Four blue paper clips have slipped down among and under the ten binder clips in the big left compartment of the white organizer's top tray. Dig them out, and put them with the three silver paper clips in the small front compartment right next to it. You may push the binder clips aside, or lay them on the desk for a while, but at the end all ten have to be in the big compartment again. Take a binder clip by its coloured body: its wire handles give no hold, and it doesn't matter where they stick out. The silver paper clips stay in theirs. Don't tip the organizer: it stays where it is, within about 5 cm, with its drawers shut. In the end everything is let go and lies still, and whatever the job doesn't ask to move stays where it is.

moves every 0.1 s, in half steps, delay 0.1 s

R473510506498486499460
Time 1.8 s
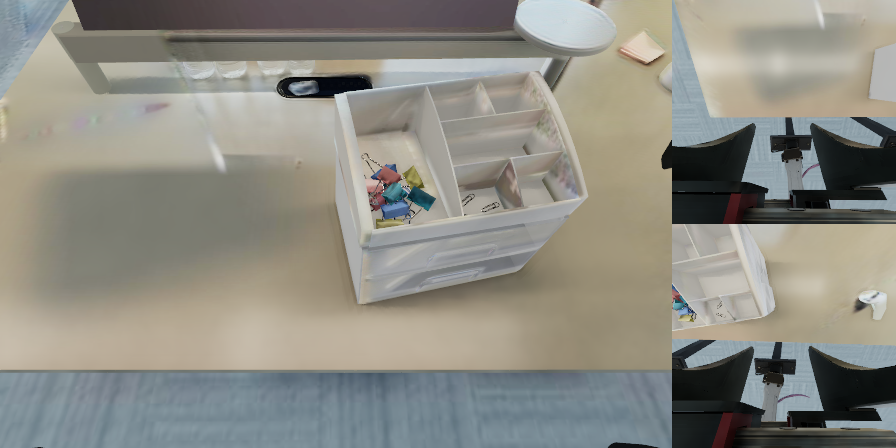C559 R585566308498589546600501503087 L409564305501589547600499500087

R446518514496472500460
R425524518494458499460
R421526522494452498460
R417522521496448498460
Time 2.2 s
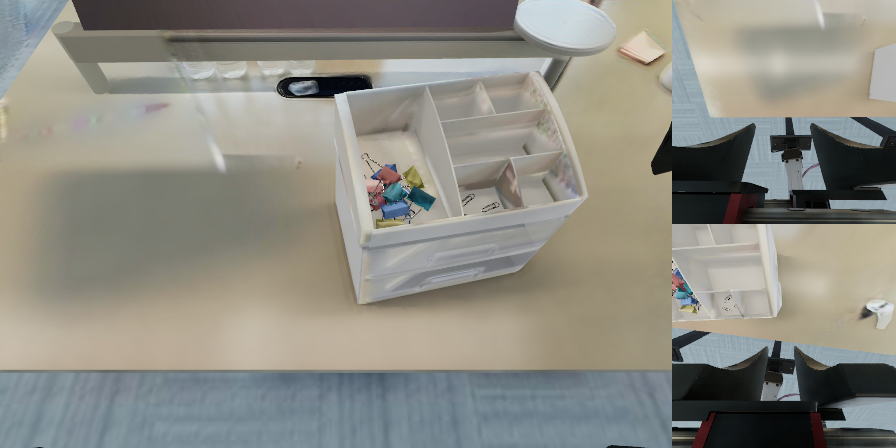C559 R577569309492591542599501516030 L409564305501589547600499500087

R416518518498448499481
R417516516500446500500
R417514516502446501500
R415514515502446501500
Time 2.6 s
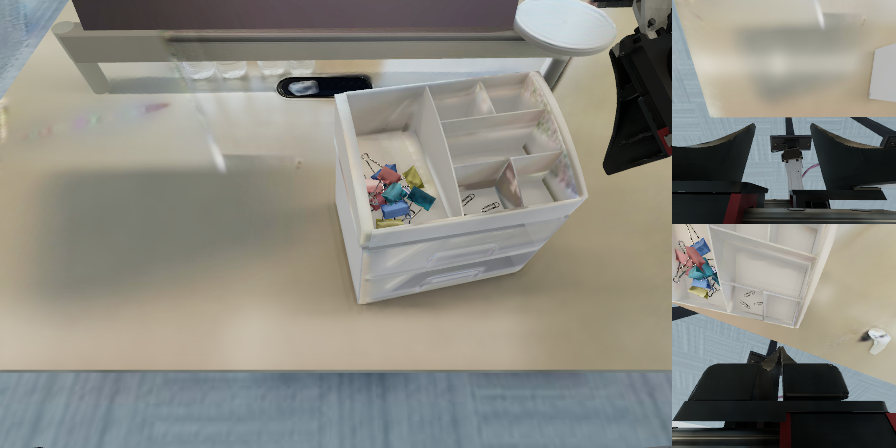C559 R566572311485592536592500539000 L409564305501589547600499500087

R413512515502446501500
R413510515504446502500
R414506517506446502500
R413500519507446503500
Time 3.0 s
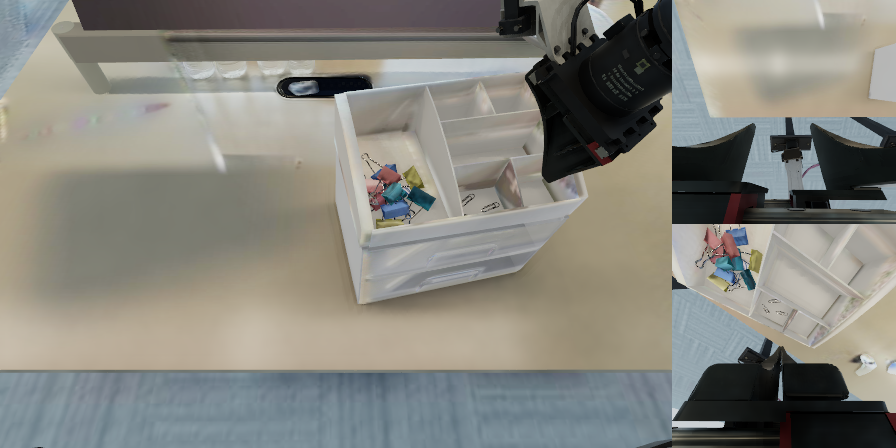C559 R553577312477594527578501562000 L409564305501589547600499500087

R411496520509444504500
R411496518509444504500
R419496515507448503500
R438494512507460505500
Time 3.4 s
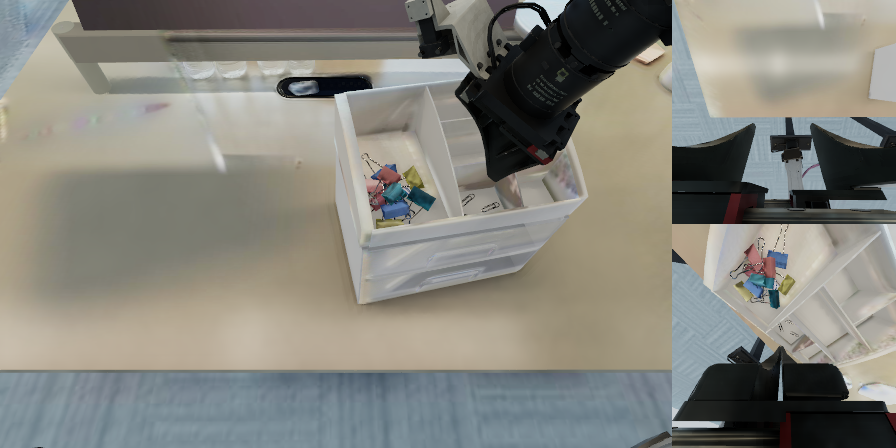C559 R538580315472594519556500583000 L409564305501589547600499500087

R446492509507466505500
R453490508507470505500
R451490507506472507500
R458492506504476506500
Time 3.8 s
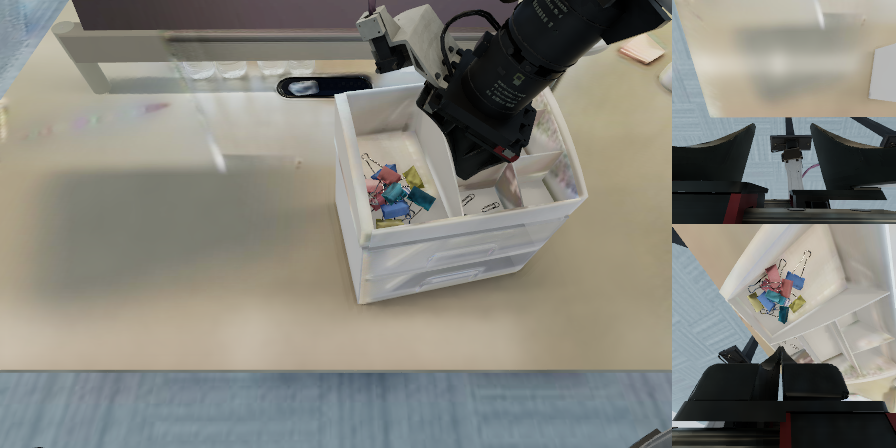C559 R531582316470594514541500591000 L409564305501589547600499500087

R463490506504480506500
R470488504504484506500
R476492505504490506500
R480496506502494505500
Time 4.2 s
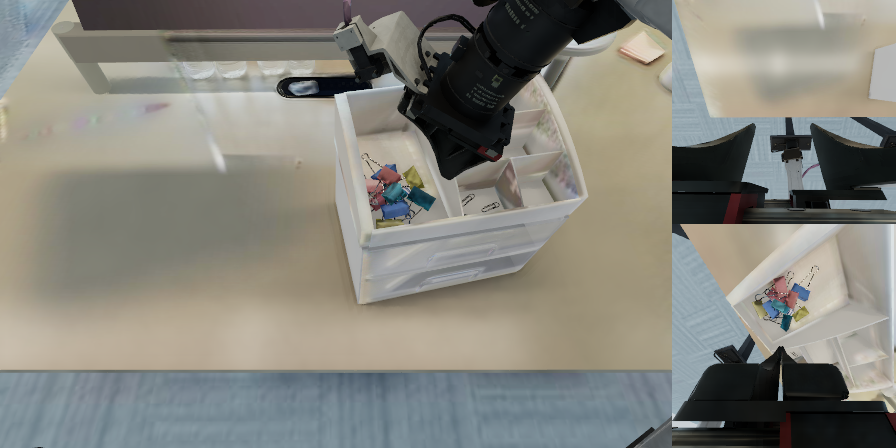C559 R528583316469594512534500594000 L409564305501589547600499500087

R483502508500494504500
R483504510498496504500
R483500508500496504500
R484492506501496507500
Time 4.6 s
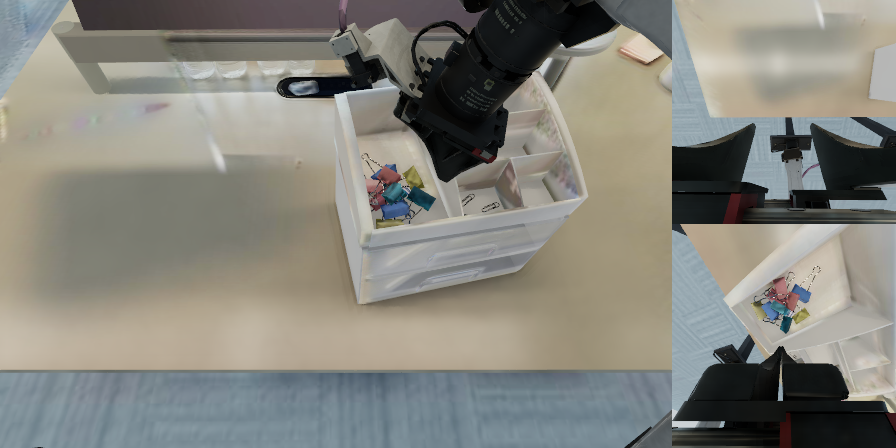C559 R527585317470595510534501594000 L409564305501589547600499500087

R485486504503496508500
R485486504503496508500
R485486504503496508500
R488488503504496506500
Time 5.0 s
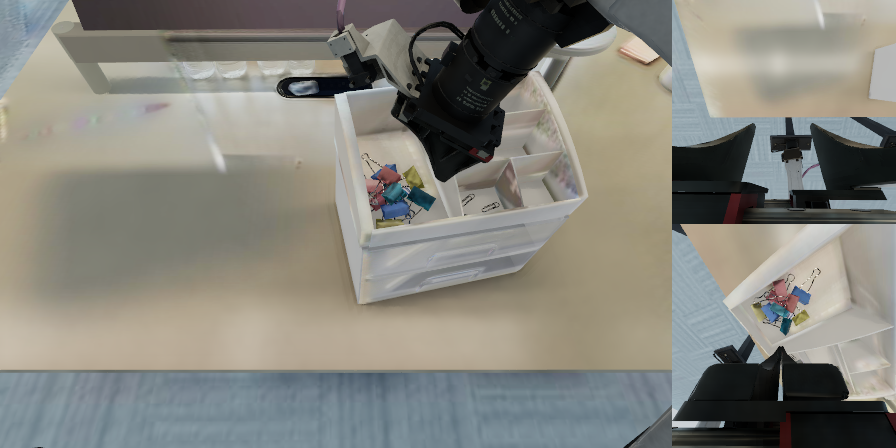C559 R527585317469595509533501594000 L409564305501589547600499500087

R491494500
R496498500
R496498500
hold
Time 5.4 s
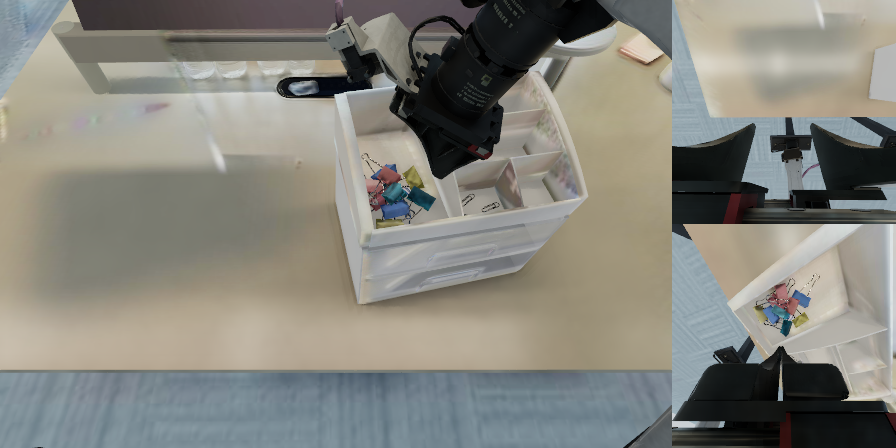C559 R526584317467594510532501595000 L409564305501589547600499500087

hold
hold
hold
hold
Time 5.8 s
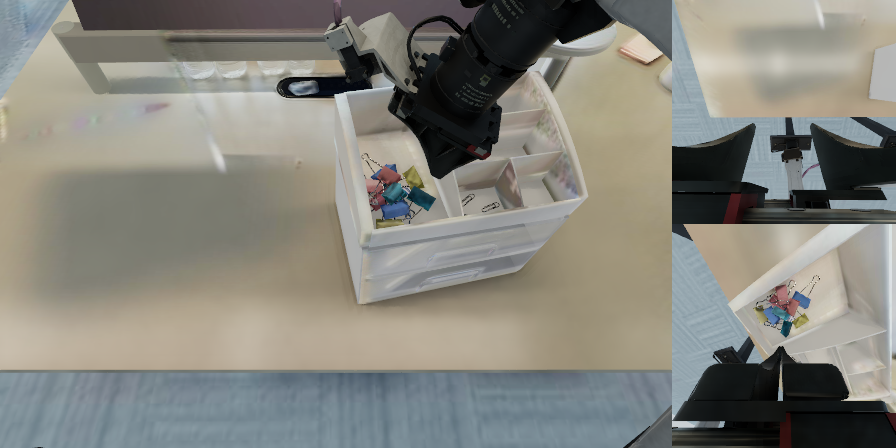C559 R525584317467594510532501595000 L409564305501589547600499500087

hold
R502502501501490494500
R503506503502482490500
R506514507503468482500
R511524509506460476500
R514530513507454475500
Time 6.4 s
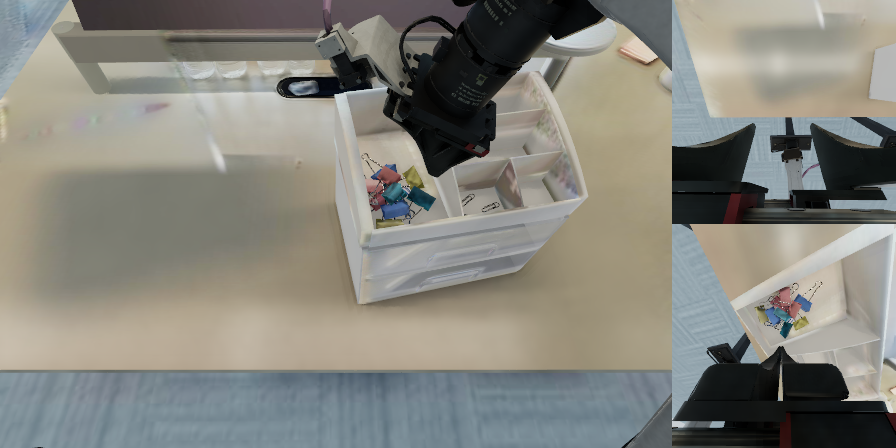C559 R524583317468594508524500597000 L409564305501589547600499500087

R518532514507452473500
R518532514509450474500
R517532516509450474500
R515528515507452475500
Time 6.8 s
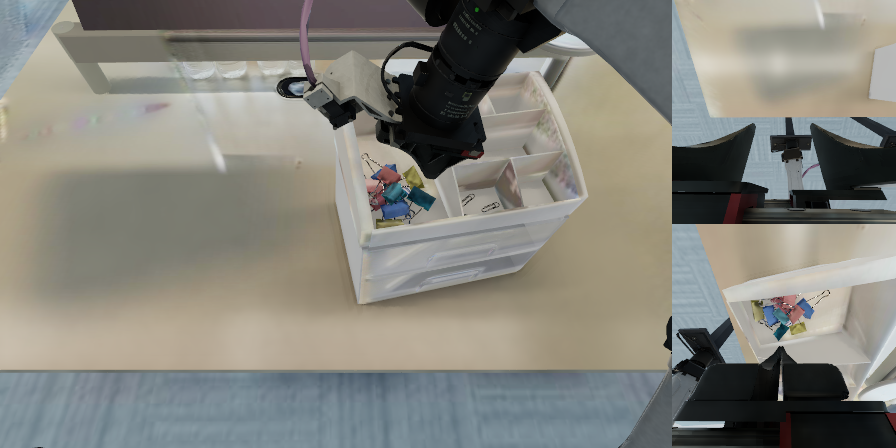C559 R524587319476597505497494600000 L409564305501589547600499500087

R515532515502456475500
R513538514495470476500
R512534514495484482500
R510528511497492488500
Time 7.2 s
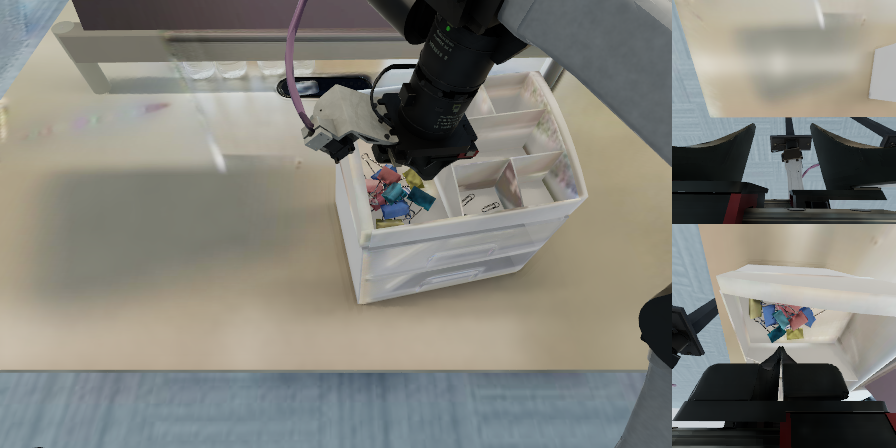C559 R524592321483599501477495597000 L409564305501589547600499500087

R511522505496496489500
R511522505496498489500
R509528504494500489500
R509530504494500489500
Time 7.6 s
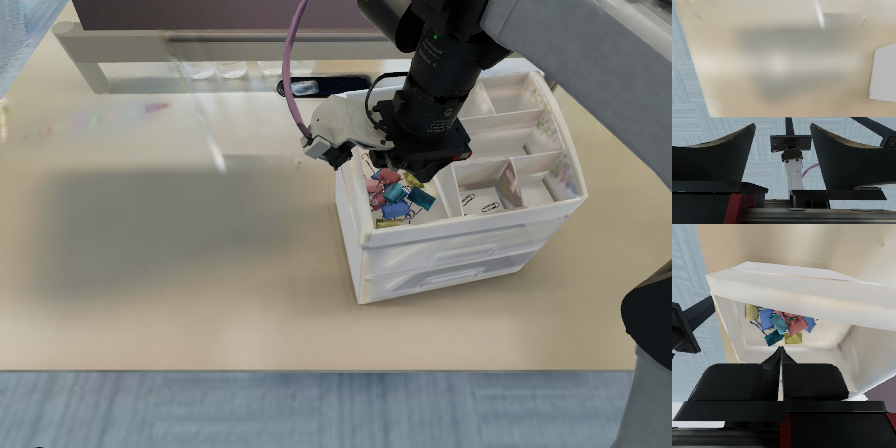C559 R524594322485599499474497597000 L409564305501589547600499500087

R509528504494500489500
R510522502495500491500
R510516502497500492500
R511512500497500492500
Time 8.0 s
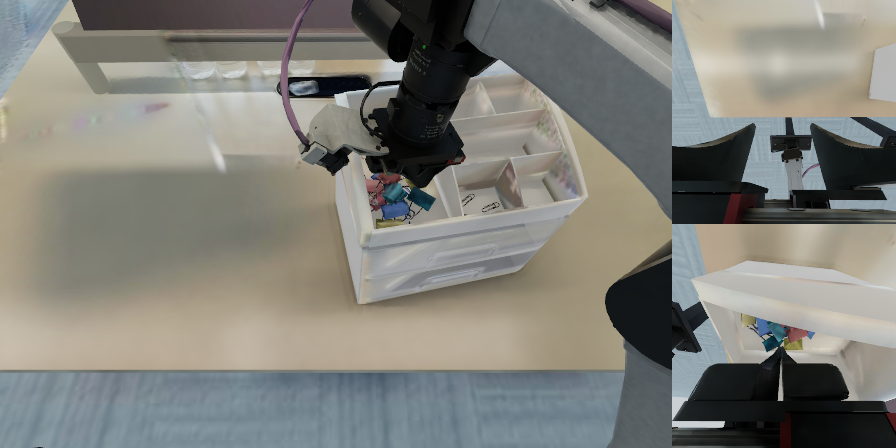C559 R524597322487599497474500597000 L409564305501589547600499500087

R511510500497500492500
R511510500499500493500
R510508502499500493500
R511508500499500493500
R509508500
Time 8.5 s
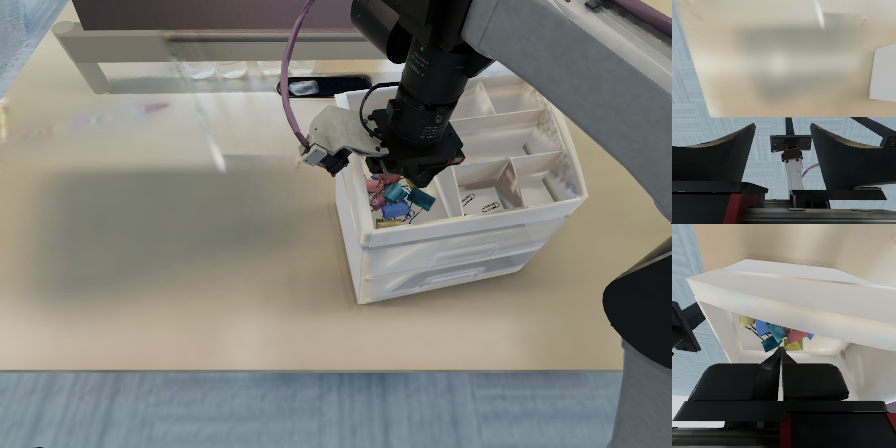C559 R524598323488599497474500596000 L409564305501589547600499500087

R506504501
R505502498
R503502499
hold
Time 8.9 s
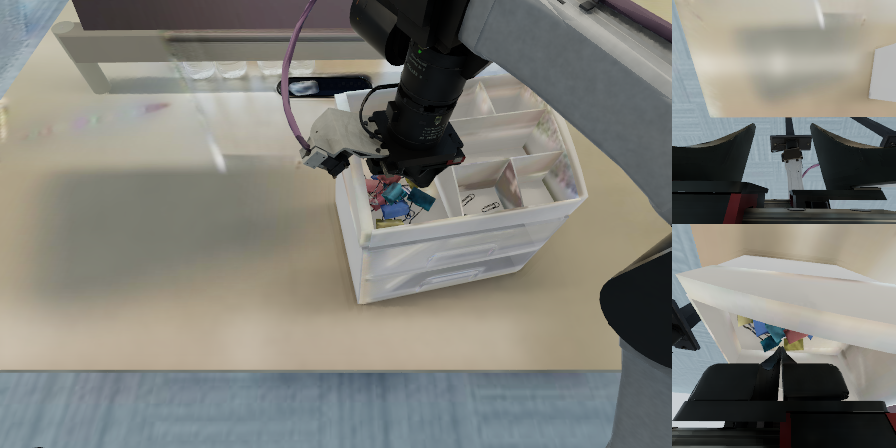C559 R525598323490599497474500596000 L409564305501589547600499500087

hold
hold
R501498498499502502520
R499496497499502506520
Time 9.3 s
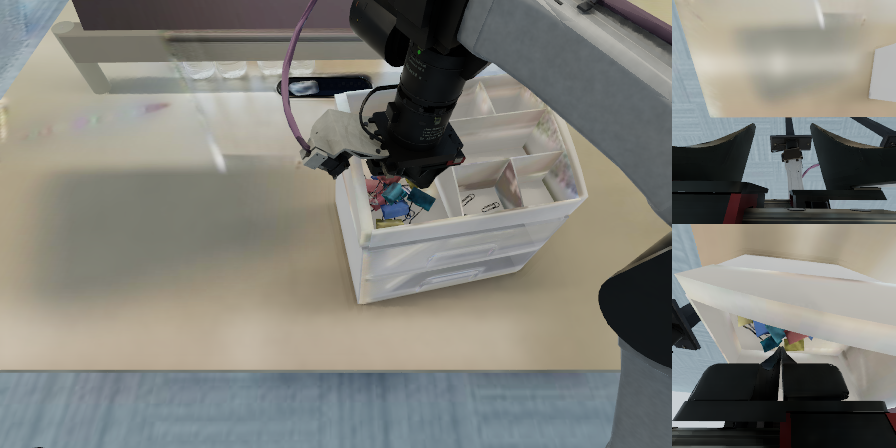C559 R525598323490599497474501596003 L409564305501589547600499500087

R494498499499502508535
R487500499495502511521
R483498499494502515530
R481498505495502517519
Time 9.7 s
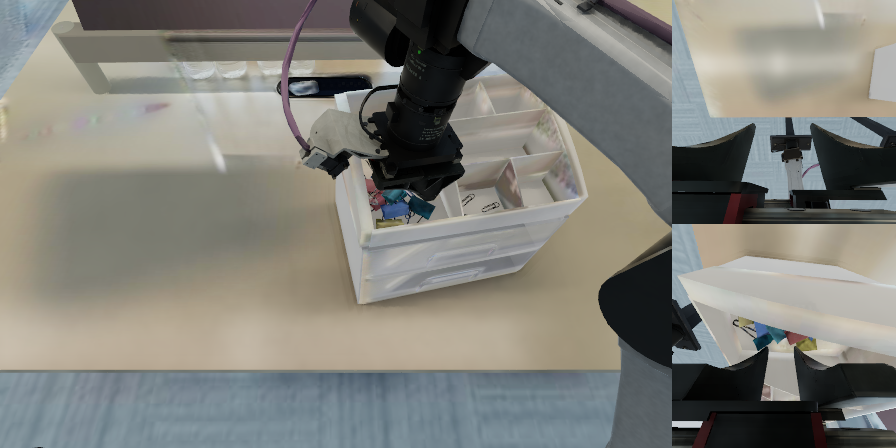C559 R525598322489599496474501596044 L409564305501589547600499500087

R481494514496502520522
R484492517496502520512
R486492513497500516507
R485494504499500513500
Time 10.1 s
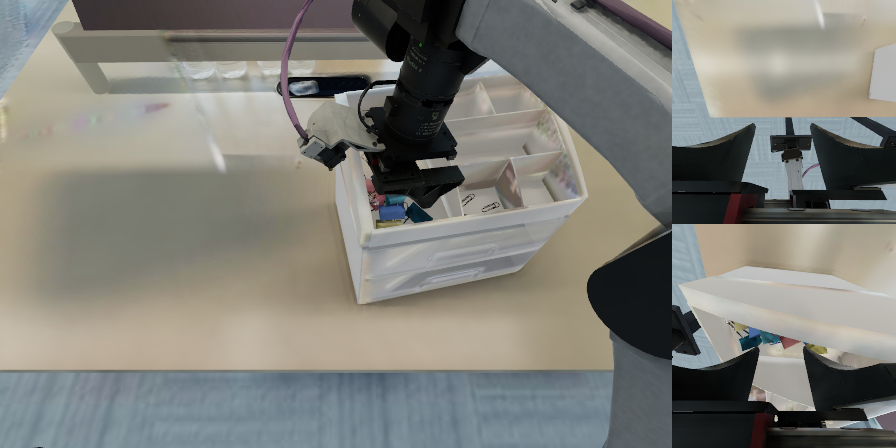C559 R523599324484598494474502596070 L409564305501589547600499500087

R487492501500500511500
R491492500499500508500
R492492499499500508500
R490492502500500509500
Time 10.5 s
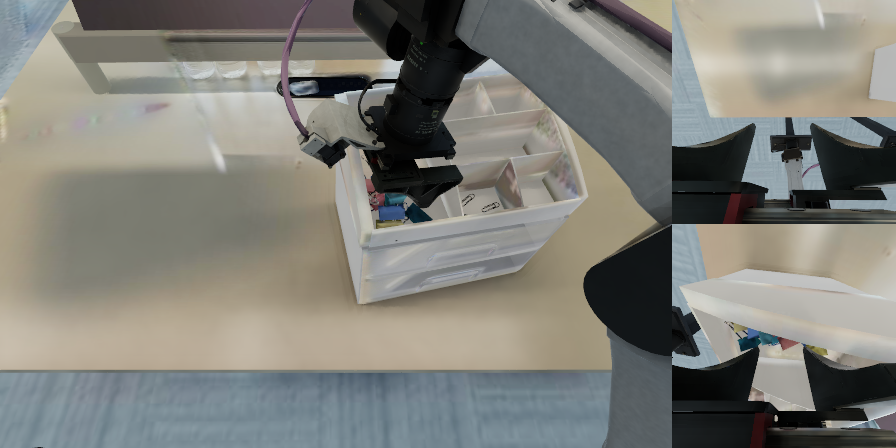C559 R522599324482598493473502596070 L409564305501589547600499500087

R490492502500500509500
R496492500499502506500
R497492501
R499494502
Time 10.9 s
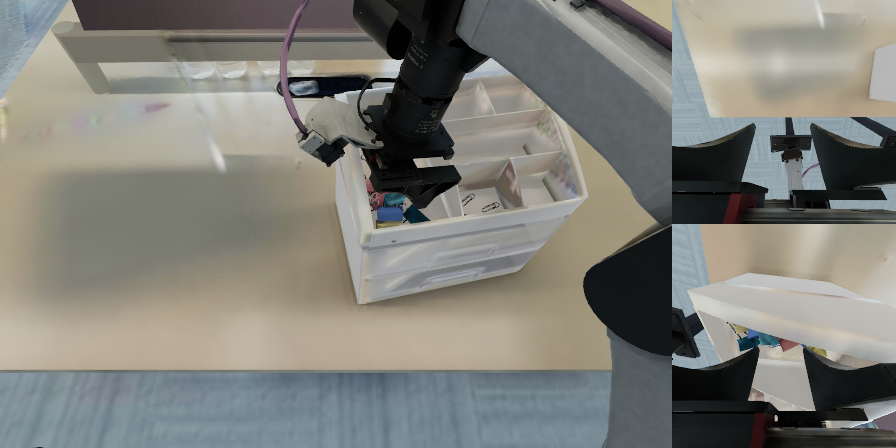C559 R521599324480598492473502596070 L409564305501589547600499500087

R501496503
R504498502
R504498502
hold
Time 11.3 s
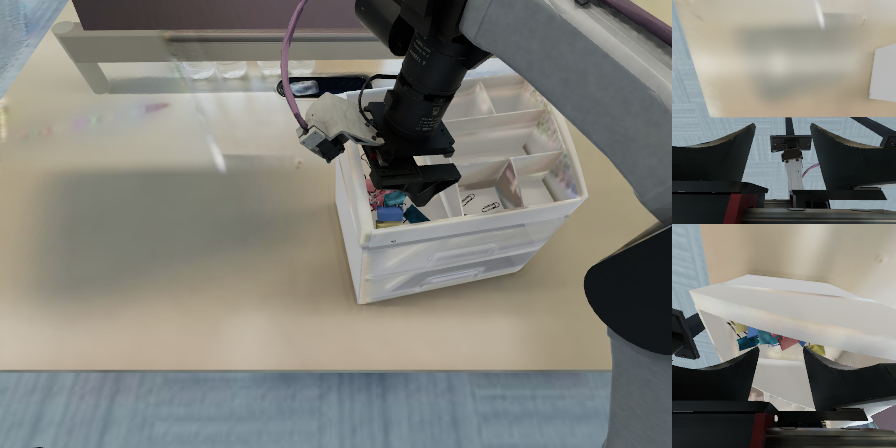C559 R521598324479597493473502596070 L409564305501589547600499500087

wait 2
R502470494509500504500
R506440492516500509500
R509430484519510512500
R512426481520522515500
R516438472511536516500
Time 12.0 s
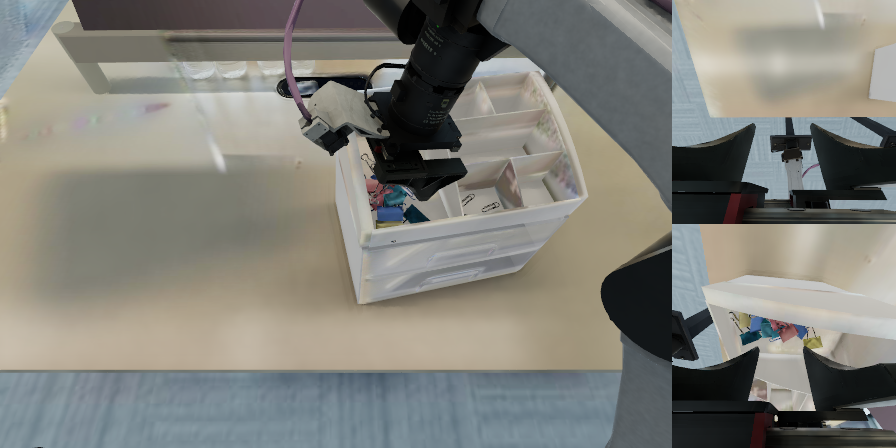C559 R521593324475597499475495597070 L409564305501589547600499500087

R522456464501544513500
R520466465494550515460
R519464467494554515460
R516462468493554517460
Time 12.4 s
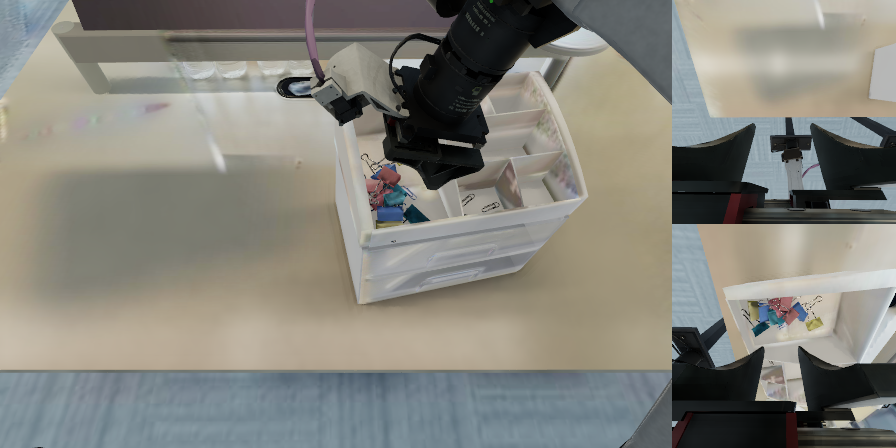C559 R524585320469595507496491600042 L409564305501589547600499500087

R517462466493552517470
R514474467494546515478
R514486467493540512500
R508502477491526507500
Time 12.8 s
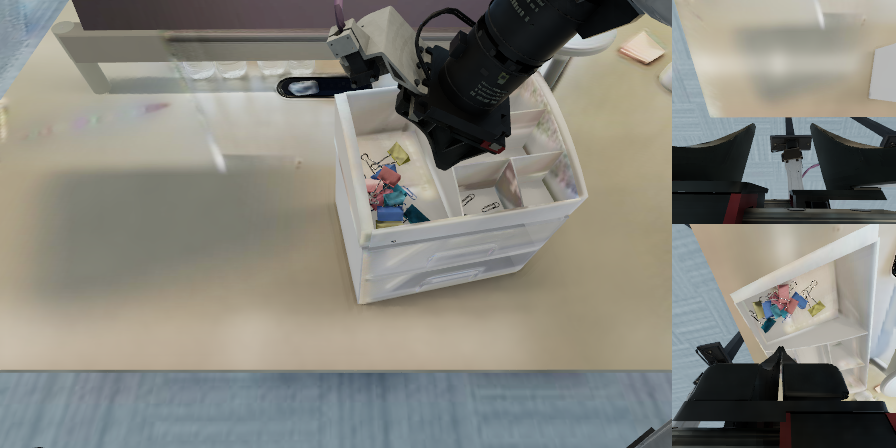C559 R526580317465593514521494598000 L409564305501589547600499500087

R503512488490516502500
R500518496493508501500
R498522499492504499500
R498526499493504497500
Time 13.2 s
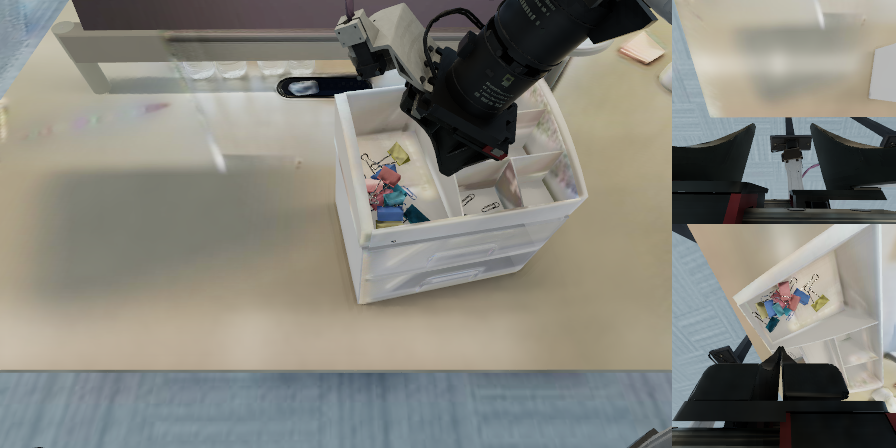C559 R527581316465593514529497596000 L409564305501589547600499500087

R497530503491502496500
R497534503491502496500
R497532503491502496500
R497524501493502497500
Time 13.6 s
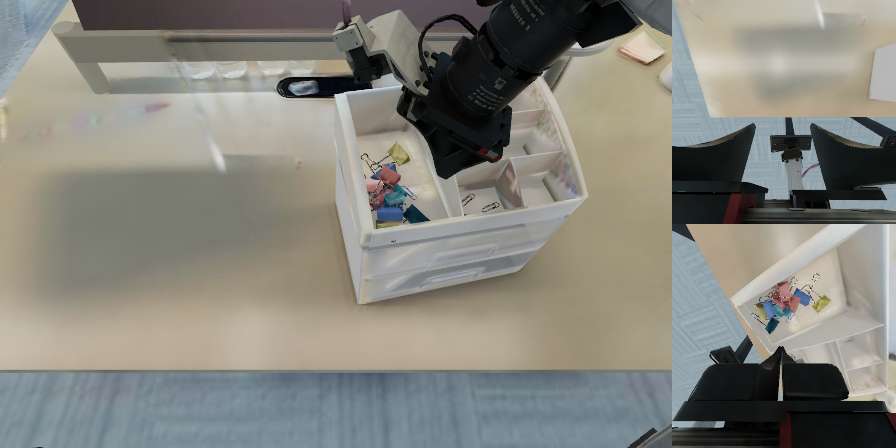C559 R527582316465593512530499595000 L409564305501589547600499500087

R498520499494500498500
R498518499
R499516497
R498516499
R498516499
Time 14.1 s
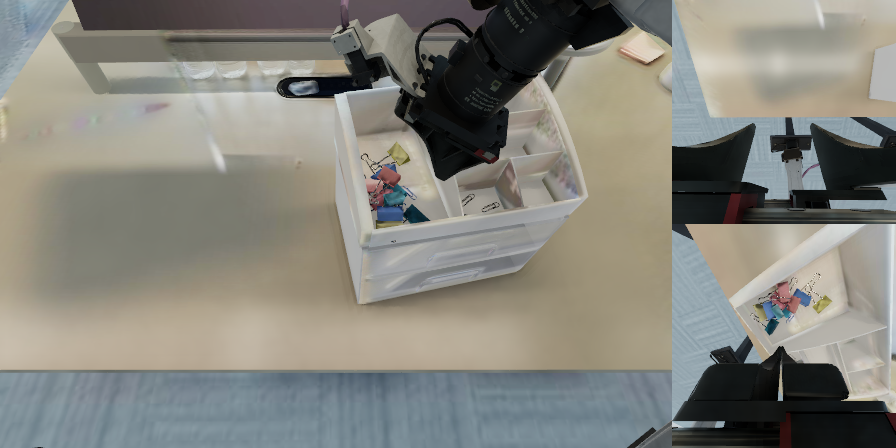C559 R526583316466593511530499595000 L409564305501589547600499500087

R498512499
R501508498
hold
hold
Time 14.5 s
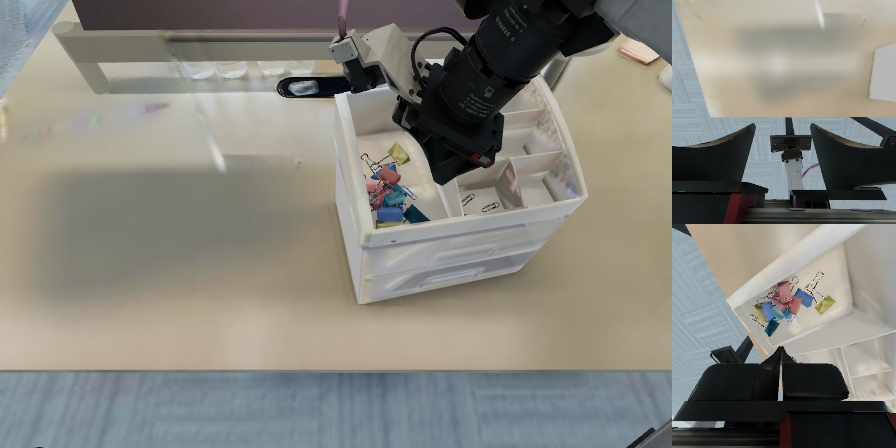C559 R526586316467594509530501595000 L409564305501589547600499500087

hold
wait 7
R496490500504512502500
R490484502507524503500
R490482502507540503500
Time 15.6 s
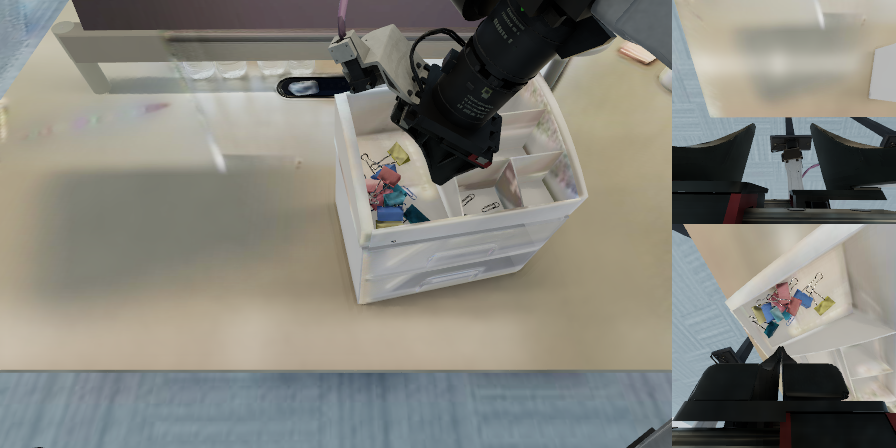C559 R526586317466593511532501595000 L409564305501589547600499500087

R499478502508550501500
R499478502507554499500
R499482502505556498500
R499496508504558495500
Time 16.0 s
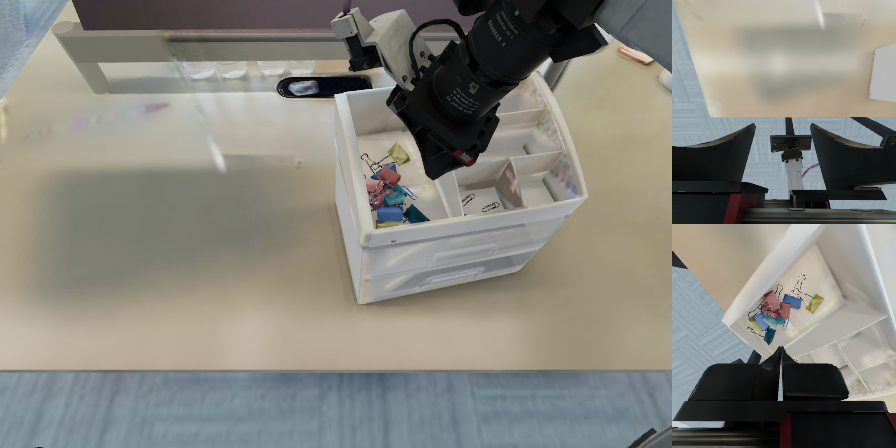C559 R524585319468593520553500585000 L409564305501589547600499500087

R497506512502560494500
R497512512501560494500
R498516514501560492500
R497518516501558492500
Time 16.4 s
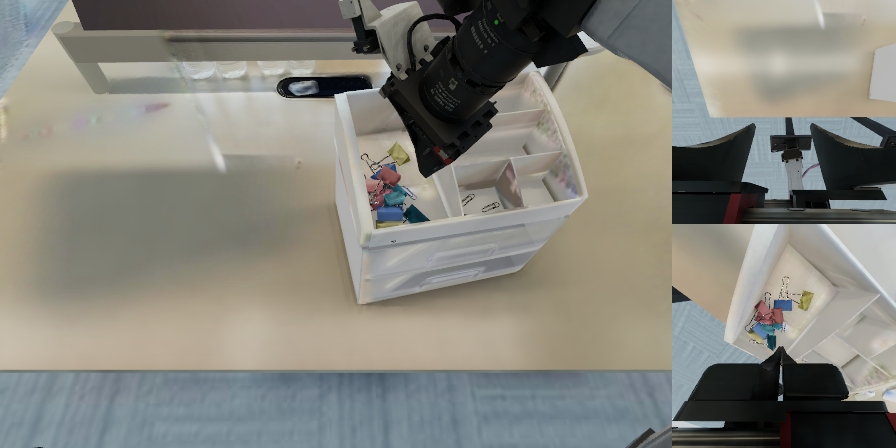C559 R523586321475592528574500568000 L409564305501589547600499500087

R497520518501554492500
R497524516500540491500
R500522515500526491500
R500520515500514491500
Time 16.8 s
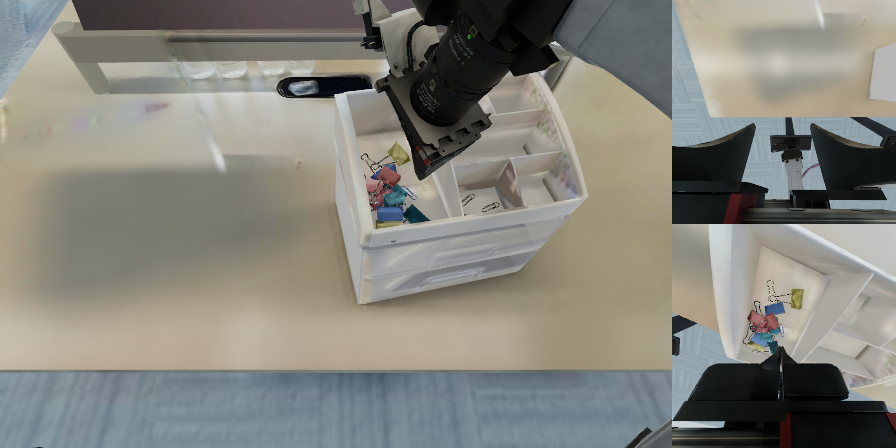C559 R523588322484593532587499549000 L409564305501589547600499500087

R499518513500508491500
R501518513500506491500
R501514513501504492500
R502510512501504492500
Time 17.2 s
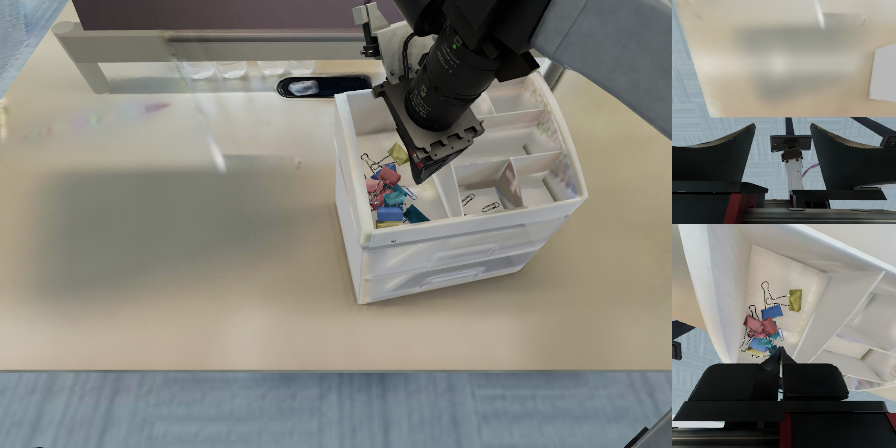C559 R523591323486595530589499546000 L409564305501589547600499500087

R502504512503502493500
R502502512503502493500
R502500512505502493500
R502500512505502493500
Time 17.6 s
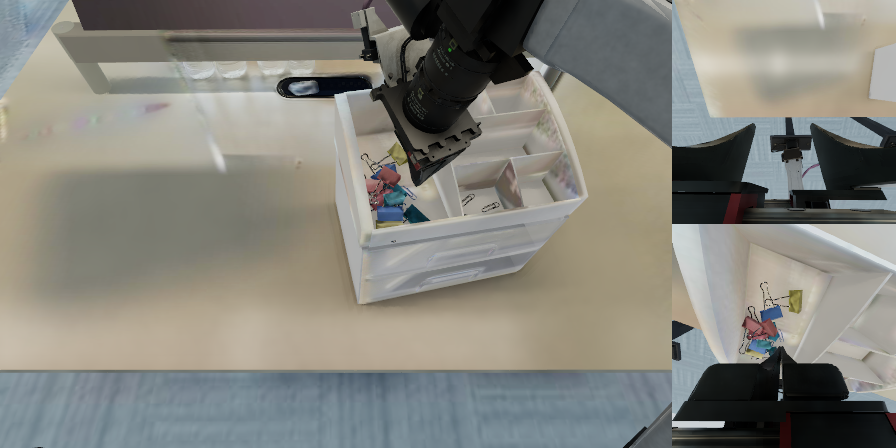C559 R523593323487595529589498546000 L409564305501589546600499500087

R500496509504502495500
R498494506
R497494501
hold
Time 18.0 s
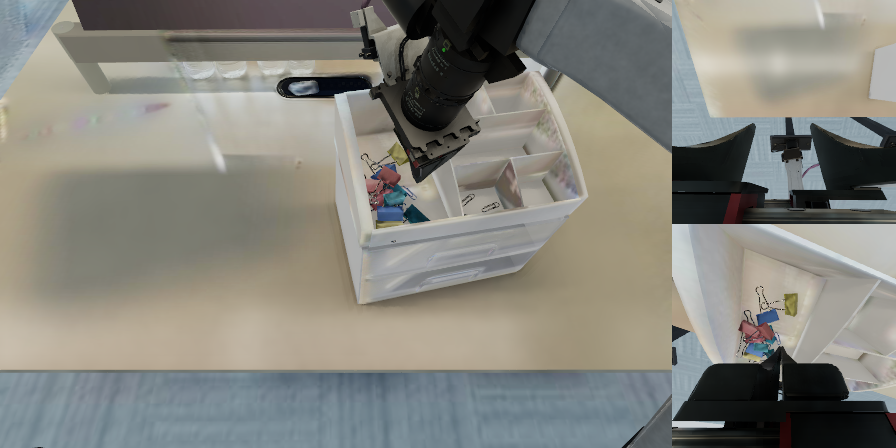C559 R523593324490595531589495545000 L409564305501589546600499500087

hold
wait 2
R496506498
R494512499496500498500
R492516499
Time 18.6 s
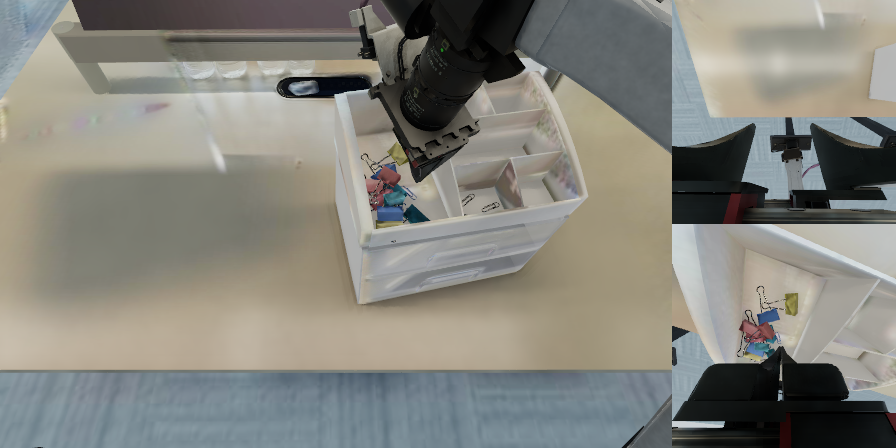C559 R523592324490595531589495545000 L409564305501589546600499500087

R496514500
R498508499
R500504500
R500504500
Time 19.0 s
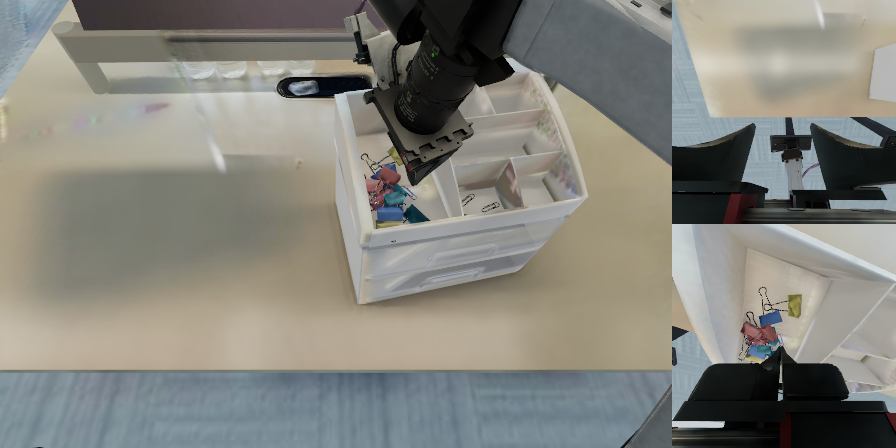C559 R522594324491595530589495545000 L409564305501589546600499500087

R500504500
R500504500
R500504500
R500504500
R500504500
R500504500
R503504499
R501504498
R503504499
R503504497
R503516499495500496500
R502524501493500495500
R502522501493500495524
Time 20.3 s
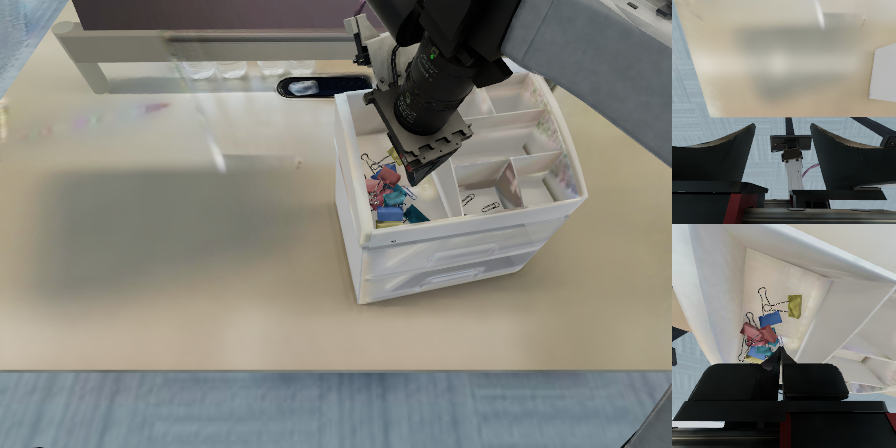C559 R522594324491595529589495545000 L409564305501589546600499500087

R500514500494500498524
R503504499498500499517
hold
hold
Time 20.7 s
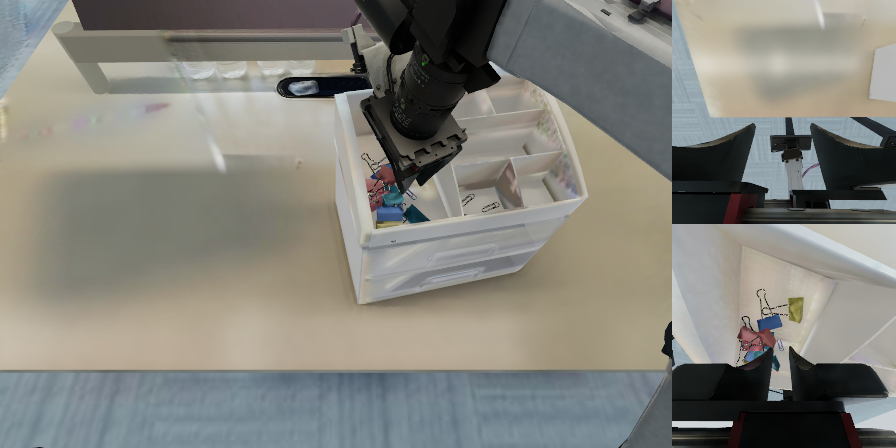C559 R522597324492596527589494545024 L409564305501589546600499500087

hold
R500510500496500498500
R500520500495500496500
R499530502492500494500
R499538502490500493500
R497530501491500496476
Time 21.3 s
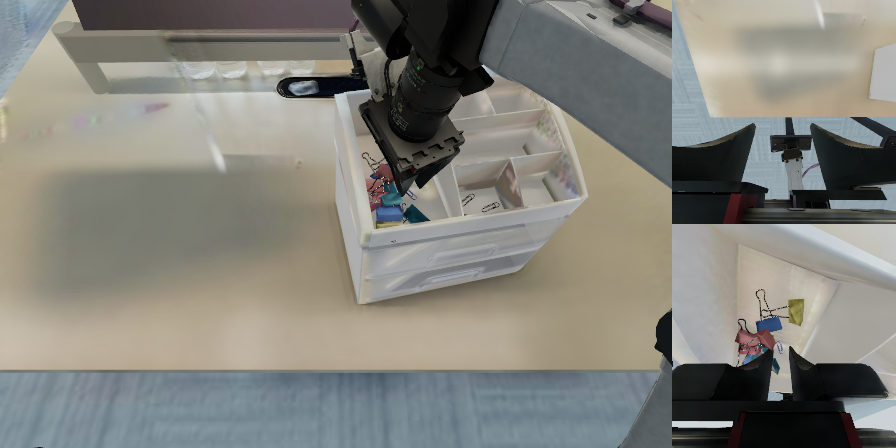C559 R522599325494596526589494545024 L409564305501589546600499500087

R498524499493500497476
R502522501495500496491
R504522502495500496496
R504522502493500495495
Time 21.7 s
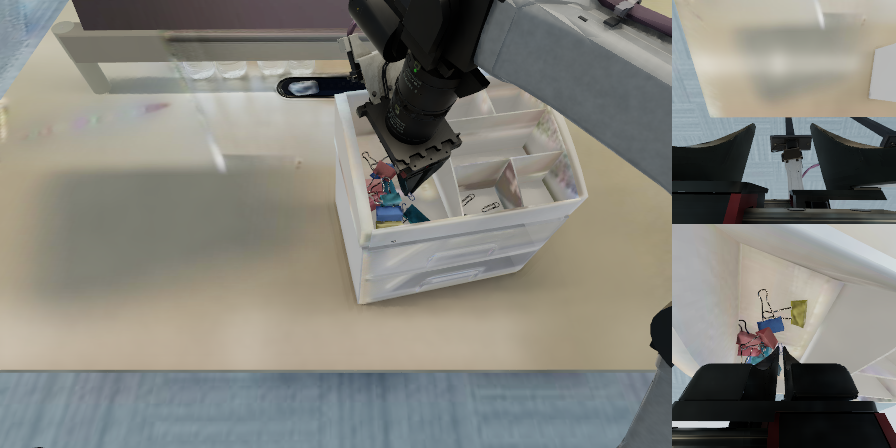C559 R522599324493597525589495545006 L409564305501589546600499500087

R504522502493500495496
R504496500500500500495
R505470498507500503496
R507452494512500507496
R508434491516500509496
R508434491516500509496
R508434491516500509496
R508442492514500508496
R508448492512500507496
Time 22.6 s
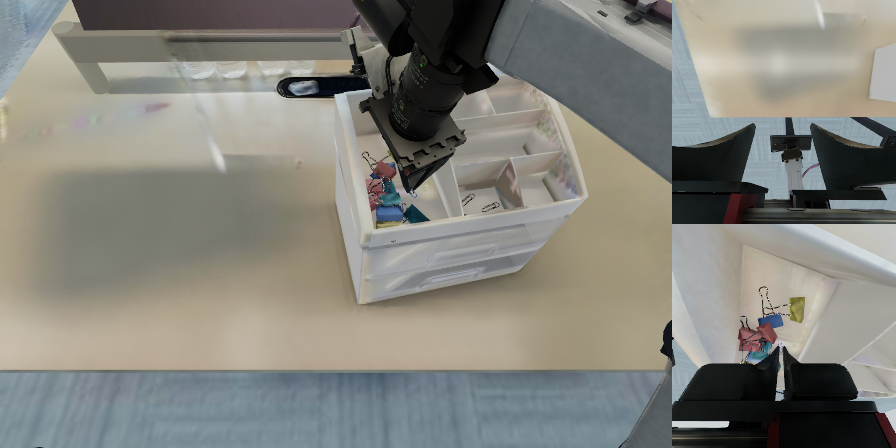C559 R522597324492596527589495545006 L409564305501589546600499500087

R507452494512498507496
R507452494512500507496
R507452494512500507496
R507452494512500507496
R505456493510500507496
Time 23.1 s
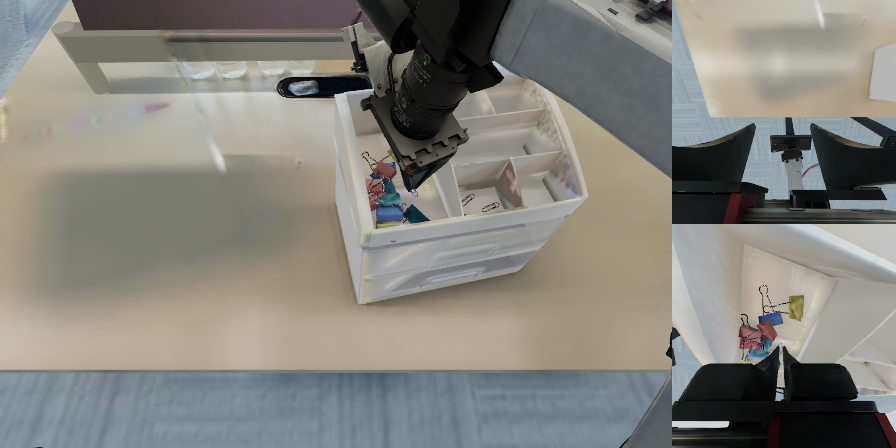C559 R522596324492596528589495545006 L409564305501589546600499500087

R503472497507500505496
R503490499
hold
hold
